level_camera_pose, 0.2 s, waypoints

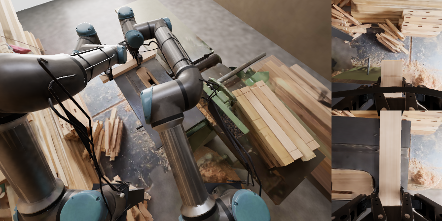R -189 735 718, 0 100 1, -59 -1 81, 48. L -351 738 602, 0 100 -1, -59 0 80, 48. Camera 753, 0 90 44, 100 0 0
R453684429500600501441499581048 L412685400500600499441500580048

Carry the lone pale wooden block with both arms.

R453684429500600500440500580007 L412685400500600499441500580007
